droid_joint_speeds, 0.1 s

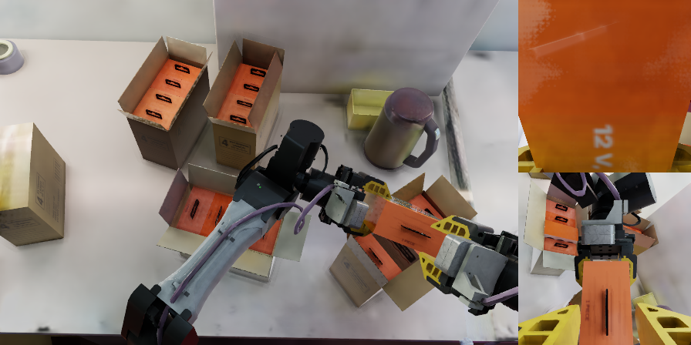R joints 48 74 125 -80 4 -39, 186 -121 496, 63 61 -48, 75 -32 58, 37. L joints -37 108 106 -22 70 57, 285 -93 379, -31 -94 -14, -76 33 -56, 45. Camera -1 129 1022, 48 -3 -87, 0 -100 3

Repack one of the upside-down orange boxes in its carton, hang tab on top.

[-0.05, -0.09, -0.12, 0.15, -0.04, -0.08, 0.62, 0.01, 0.02, 0.02, -0.02, 0.00, 0.01, 0.57]
